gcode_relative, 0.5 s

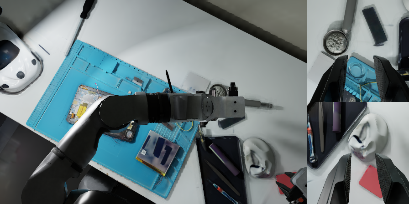R 268 -298 108, 18 56 -81, 94 -33 -1, 27. L 351 -81 86, 33 -33 -88, -86 -50 -14, 30. Camera 153 0 861, 17 9 -98, 49 -87 0

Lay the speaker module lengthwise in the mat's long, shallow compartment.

T1 G91 G1 X0.0 Y0.0 Z0.0 A0.0 B0.0 C0.0 S27.1
T2 G91 G1 X1.3 Y-19.2 Z-17.5 A-7.8 B-1.8 C6.4 S43.7
